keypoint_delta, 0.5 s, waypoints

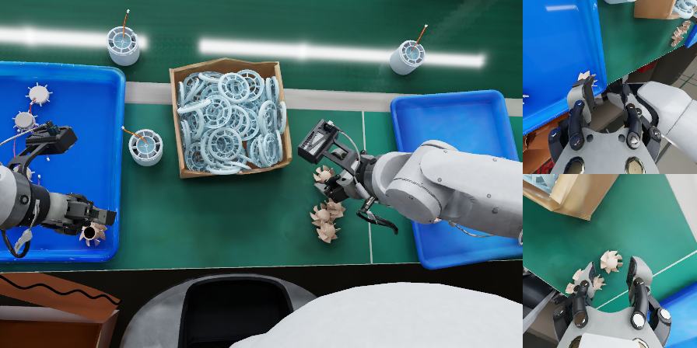R 284 831 172, -27 94 21, 62 0 79, 57. L -116 778 80, 57 82 -3, 82 -57 -4, 45. Camera 863, 18 96 20, 98 -19 0

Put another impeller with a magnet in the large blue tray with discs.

R500517498502501504497501497 L566494512524468501530489501
